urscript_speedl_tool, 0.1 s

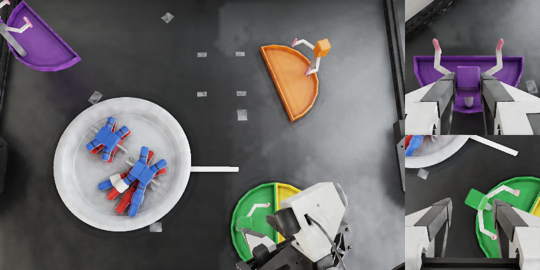R 84 622 44, -42 76 48, 87 21 44, 37. L -336 607 368, 55 64 54, 70 0 -72, 20. Camera 802, 0 96 28, 100 0 0

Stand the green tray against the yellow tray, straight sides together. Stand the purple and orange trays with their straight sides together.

speedl(in_tool([0.044, 0.086, 0.009, 0.55, 0.07, -0.51]), a=5) # right
rq_move(104) # right
speedl(in_tool([0.000, 0.000, 0.000, 0.00, 0.00, 0.00]), a=5) # left
rq_move(255) # left
